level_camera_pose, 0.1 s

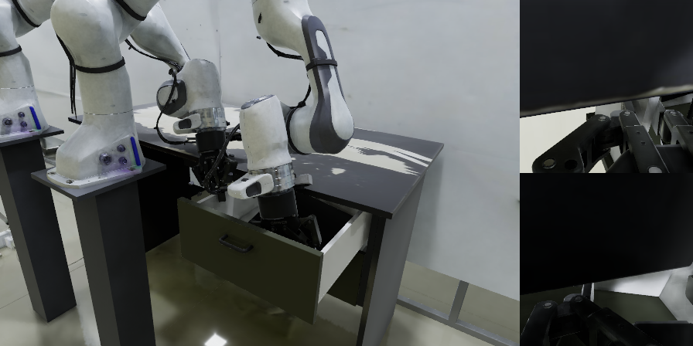R 71 454 589, 20 95 -22, 93 -26 -26, 86. L -94 396 784, 15 91 -40, 82 -34 -46, 20. Camera 665, 1 39 92, 100 -3 0
R518614397520595478593474474086 L476599446515591460582466454020

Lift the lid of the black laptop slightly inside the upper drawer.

R517614397520595478593474474086 L472599440514590459582467454000
